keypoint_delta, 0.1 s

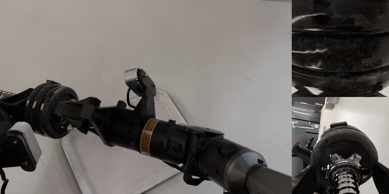R -118 477 228, -90 24 36, 31 94 15, 67. L -207 506 271, 42 32 85, 9 92 -39, 23. Camera 647, 0 88 48, 100 0 0

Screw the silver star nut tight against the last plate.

R498502499488521459512477546 L502485502506451517507492495
